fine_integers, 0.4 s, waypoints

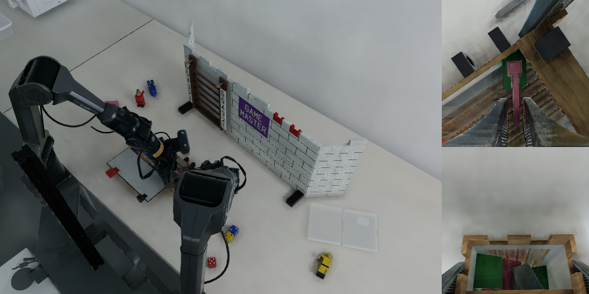R 261 3 31, -3 68 -73, -100 -4 0, 84. L 259 56 24, 29 -18 -94, -53 -85 0, 14. Camera -108 -512 1010, 43 43 -79, 70 -71 -1
26111,312,3112,-18254,17506,7248,8428,25949,5621,2391,28913,-8263,5027,1403

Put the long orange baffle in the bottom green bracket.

26111,338,3113,-18240,17520,7244,4324,26154,5773,5436,28836,-8505,5146,1464
